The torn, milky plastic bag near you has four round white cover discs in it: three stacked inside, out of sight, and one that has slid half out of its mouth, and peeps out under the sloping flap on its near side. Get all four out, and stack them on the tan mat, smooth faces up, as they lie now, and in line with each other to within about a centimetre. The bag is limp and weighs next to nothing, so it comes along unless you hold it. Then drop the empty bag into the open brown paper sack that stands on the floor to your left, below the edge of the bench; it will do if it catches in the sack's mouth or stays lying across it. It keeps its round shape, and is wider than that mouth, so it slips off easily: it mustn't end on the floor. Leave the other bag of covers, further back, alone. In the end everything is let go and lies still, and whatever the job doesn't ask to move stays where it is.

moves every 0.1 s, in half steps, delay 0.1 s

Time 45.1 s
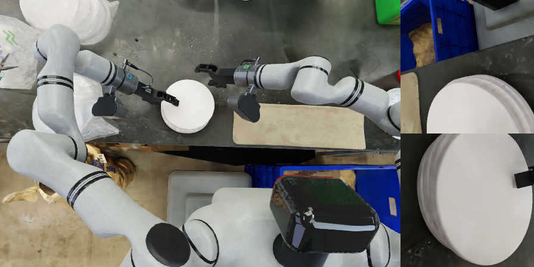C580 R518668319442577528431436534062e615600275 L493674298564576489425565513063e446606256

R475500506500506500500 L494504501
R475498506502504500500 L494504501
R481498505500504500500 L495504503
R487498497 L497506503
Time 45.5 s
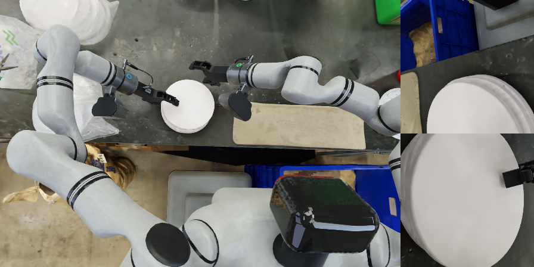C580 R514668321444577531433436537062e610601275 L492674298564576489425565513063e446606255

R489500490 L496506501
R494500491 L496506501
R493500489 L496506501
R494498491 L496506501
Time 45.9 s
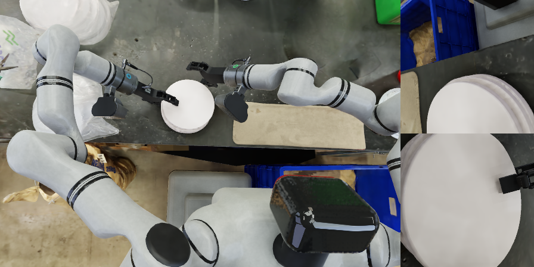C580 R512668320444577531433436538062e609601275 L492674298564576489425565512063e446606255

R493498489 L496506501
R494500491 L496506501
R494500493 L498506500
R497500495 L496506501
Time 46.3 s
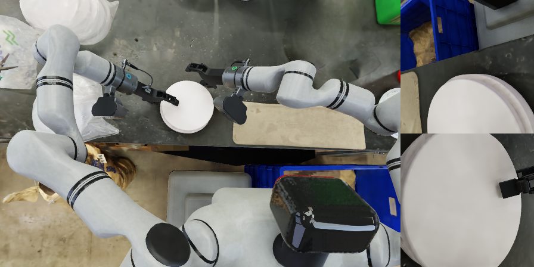C580 R511668319444577531433436538062e608601275 L492674298564576489425565513063e446606255

R497498497 L496506501
L496506501
L498506500
L498506500
L496506501
L496506501
R507502504500504498500 L488488495499492502500
R514504513500508498500 L481470488499486504500
R523508511496520493500 L481470482501480504495
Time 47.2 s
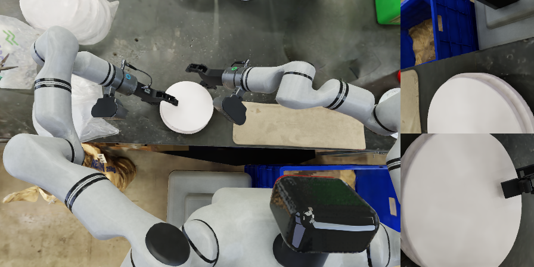C580 R512668319445577532434436539062e608601276 L491673297563577491424564509063e444606252

R530514505491532490500 L485478479501474506495
R526514498493530487500 L487490474499470506492
R528516495492530485500 L490496476501468506494
R517514496495522489500 L491500473499468506491
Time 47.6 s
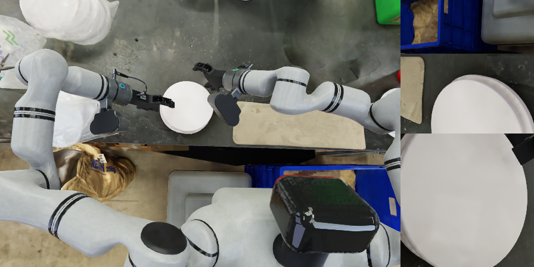C580 R518671319458583537440444558062e604599276 L489668293561579503421561494057e436604238

R505514497496512491500 L489500474499468506493
R501516498494506491500 L494500475500468508491
R495514495494502493500 L500504473498468509494
R493510498495500497500 L506506476498468507491e496500443
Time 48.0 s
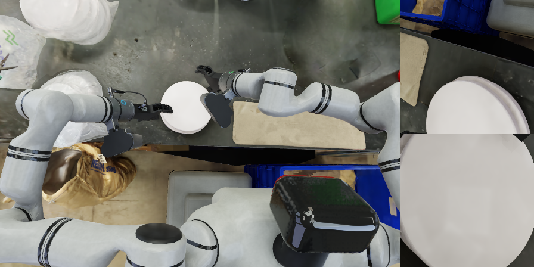C580 R519674318467587537442451565062e598598276 L489668288555582517422557474047e431603223

R496508499 L507506480498472507493e499502455
R498504500498500499500 L509504485499482504500
L506502490501486504494
L504502491499484504494
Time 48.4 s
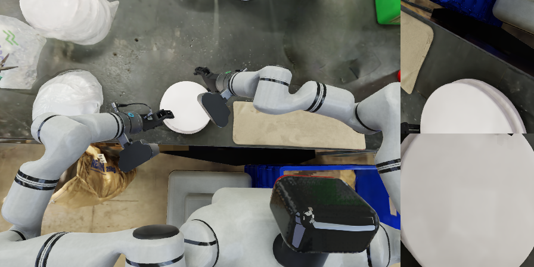C580 R518675318468588534441453565062e596598275 L491669284547584526427554458039e431602214

L505504488499484504500
L505504488499486504500
L505504488499488502500
L506502490499488504500
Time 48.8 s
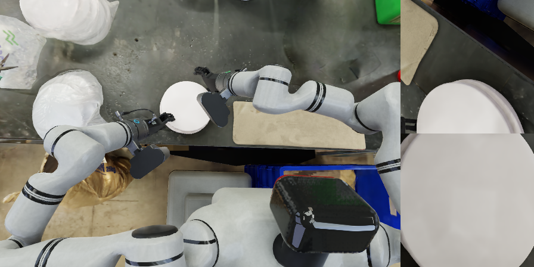C580 R518675318468588534441453565062e596598275 L492670282542586529431552450036e431601212

L504502493499492502500
hold
hold
hold
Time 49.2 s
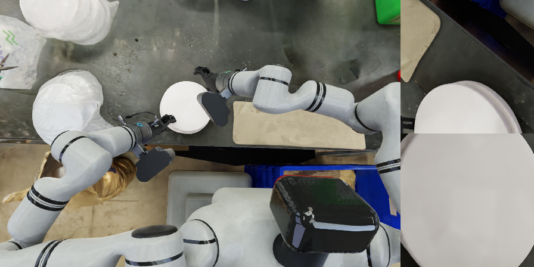C580 R518675318468588535441453566062e596598275 L493670281540586530432550446036e431601211

hold
L500504502
L503512503
L505516503
L507512504
L507508502
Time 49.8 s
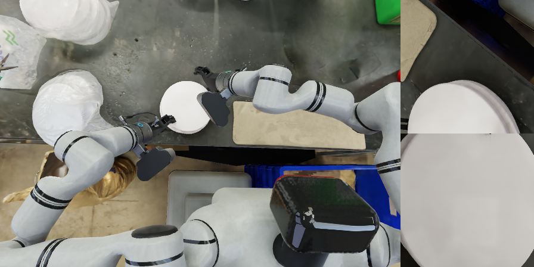C580 R518675318468588535441453566062e596598275 L493672281540587530432550446036e431603211

L504504501
L504502499
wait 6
L502500500
R495500495
R487498491
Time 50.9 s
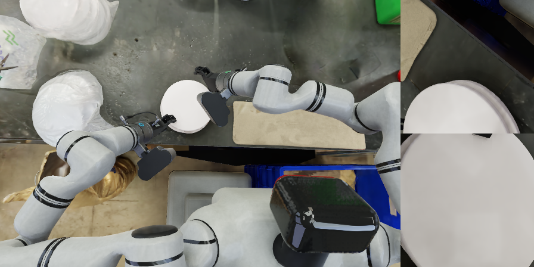C580 R518675318468588535441453566062e595598275 L493673282540586531432550446036e431603211

R485496487 L502500500
R482496484 L504500499
R476496479
R476498479
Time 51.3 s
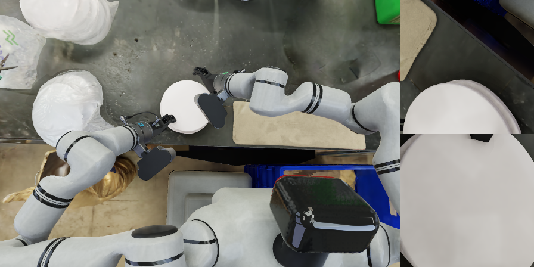C580 R517675317470588536441453566062e593598275 L493673282540587531432550446036e431603211

R479498481 L502500500
R481498482 L502502500
R478498479
R476498477
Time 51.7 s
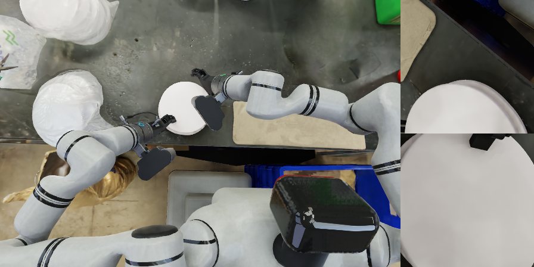C580 R516674316471588536441453566062e592597275 L493673282540587530432550446036e431604211

R473498476
R471498472497498505500 L504498499
R471498474497496505500 L504496501
R471500474495494505500 L504496501
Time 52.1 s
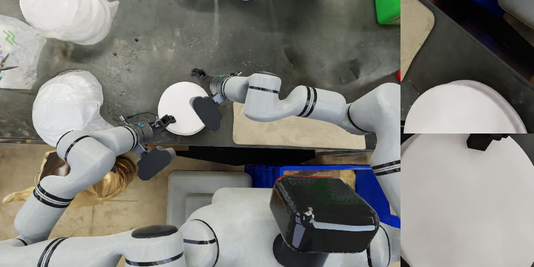C580 R515674316472588538441453566062e591597275 L492673281539587530432549446035e431604211

R473500476496496507500 L504494501
R473500476496496507500 L504494501
R475500475496496507500 L505496503
R475500475495496505500 L507496502
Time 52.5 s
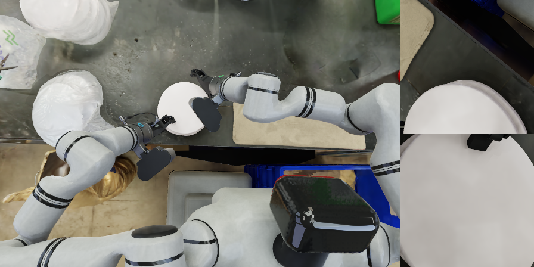C580 R515674316472588538441453566062e590597275 L492673281539587530432549446035e431603211

R476500477495496505500 L507496502
R476500477495496505500 L507496502
R476500477495496505500 L507494502
R484500485497498505500 L504496501
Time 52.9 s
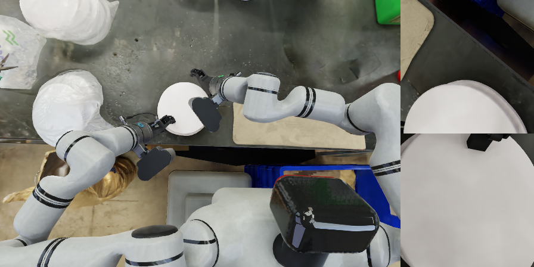C580 R515674315472588538441453566062e590597275 L492673281539587530432549446035e431603211

R494500493499498502500 L504496499
R500498498 L503492497
R503496503 L501488496
R507494502497496505500 L497486497502502500500
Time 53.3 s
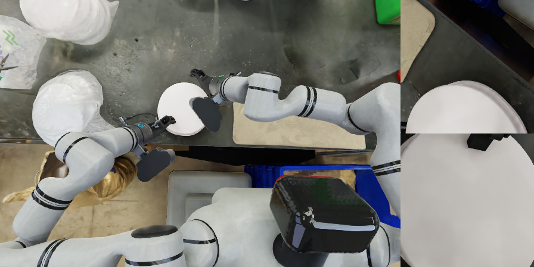C580 R515674315471588537440454566062e591597275 L493672281540587530432550446035e431603211

R511492501498492507500 L495486497502504501500
R515492492502484508500 L493488504502512500512
R516494482504474509500 L490490509501518498512
R519496477506470509500 L487492515501518496519
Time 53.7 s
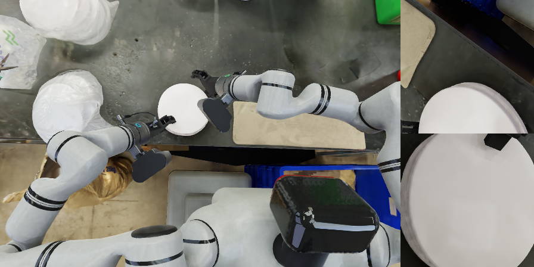C580 R516672312462586532434450556062e601598276 L491669282543586529428552453044e431601211

R521496478506470509500 L492492516501520496513
R519496475507468511500 L493496520502526493511
R520496474505470511500 L493500522502530491505
R518500471502470508500 L496502524501530489505
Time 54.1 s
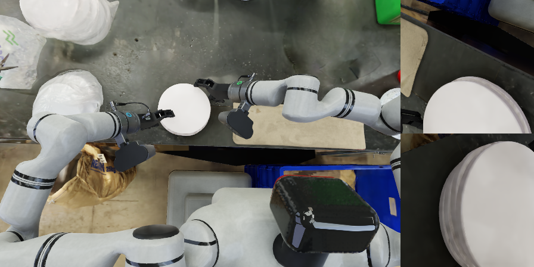C580 R519671307450582527427443538062e612601275 L489669285550584522423555467058e431602216

R511500469502468508500 L498502525503532487500
R506502466500468508500 L504508524501532487500
R506504466499468506500 L508510523500534490500
R503504470499472504500 L511510518500530492500
